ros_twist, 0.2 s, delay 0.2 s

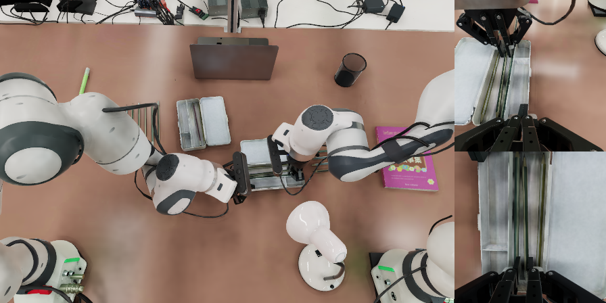R 322 -205 22, -1 -2 -100, 99 17 -1, 14. L 251 -66 39, 9 -66 -74, -99 -13 0, 0. Camera -23 14 965, 39 0 -92, 3 -100 1

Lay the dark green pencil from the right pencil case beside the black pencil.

right_twist: {linear: {x: 0.000, y: 0.000, z: 0.000}, angular: {x: 0.00, y: 0.00, z: 0.00}}
right_gripper: {position: 0.014}
left_twist: {linear: {x: 0.000, y: 0.000, z: 0.000}, angular: {x: 0.00, y: 0.00, z: 0.00}}
left_gripper: {position: 0.000}
